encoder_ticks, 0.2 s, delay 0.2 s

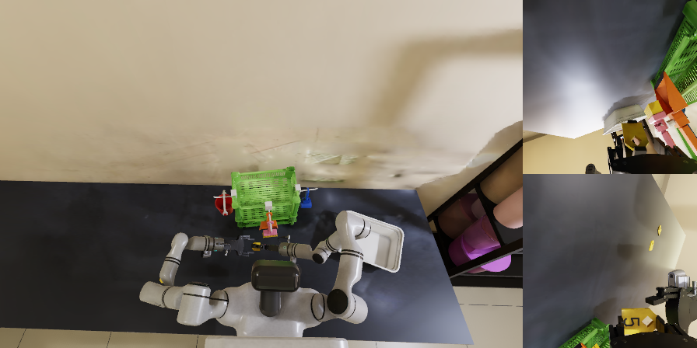R joints 84 77 158 -112 119 -39 216, 285 52 169, 25 80 -55, -22 60 77, 52. L joints -8 -91 98 85 69 75 106, 281 88 181, 12 -90 -42, 95 -2 31, 54. Camera -126 14 1422, 54 2 -84, 3 -100 -1
3002,2918,3849,774,3405,1607,4507,52,1955,1013,3161,3011,2837,2899,3256,54

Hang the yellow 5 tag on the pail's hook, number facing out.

3002,2918,3849,774,3405,1607,4507,12,1948,1000,3172,3013,2850,2885,3249,54
